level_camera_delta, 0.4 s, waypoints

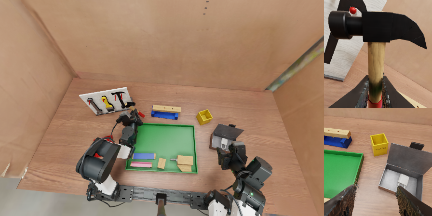R 309 675 148, -7 58 81, 100 0 8, 52. L -160 736 384, -1 5 100, 87 -49 4, 18. Camera 881, 1 87 48, 100 -1 0

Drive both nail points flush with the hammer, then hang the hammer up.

R500500500500500500501 L447481488504489543482
